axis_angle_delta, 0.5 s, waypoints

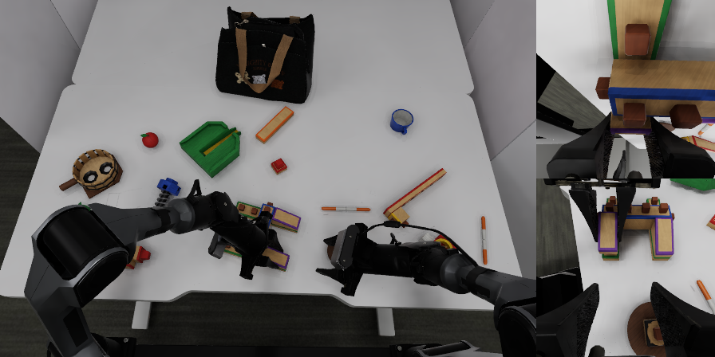R 200 -128 74, 20 68 -71, 96 -27 1, 59. L 204 -18 44, -17 -55 -82, 96 -27 -1, 31. Camera -3 -9 848, 44 1 -90, 3 -100 0

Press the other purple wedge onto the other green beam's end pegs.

right position: 0.0 0.0 0.0; rotation: -0.24 -0.19 0.95 0.2; gripper: 5.9
left position: 0.1 0.4 -1.5; rotation: 0.44 0.38 0.82 1.5; gripper: 0.0
